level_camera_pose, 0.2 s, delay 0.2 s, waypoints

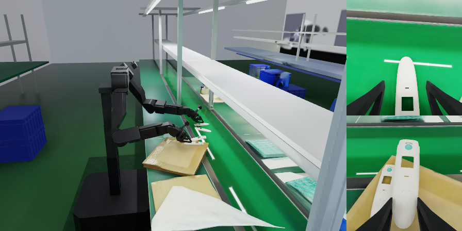R 109 710 1471, 82 57 8, 11 -1 -99, 35. L 244 775 1997, 77 61 17, 22 0 -98, 63. Camera 810, 0 34 94, 100 0 0
R527678618582557508511499401035 L561694749577561517522500402063

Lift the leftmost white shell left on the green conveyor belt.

R526679617581558509511500401028 L561695748577562517522500402063
